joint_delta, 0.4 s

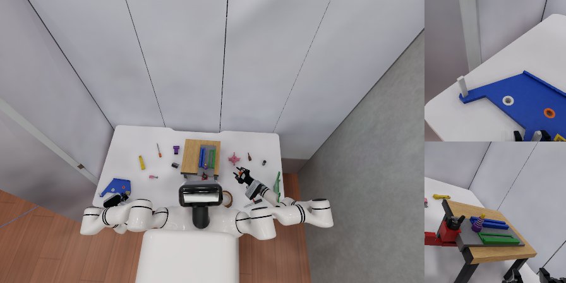R joints 17 53 9 106 -111 -41 -46, 323 -168 219, 66 67 -35, 73 -46 50, 28. L joints 3 -69 -7 -87 42 58 22, 191 539 28, 57 46 -68, 65 -76 3, 27. Camera -178 -48 1465, 48 2 -88, 6 -100 0

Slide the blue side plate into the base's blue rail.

R500500500500500500500499 L497501500500495494500473
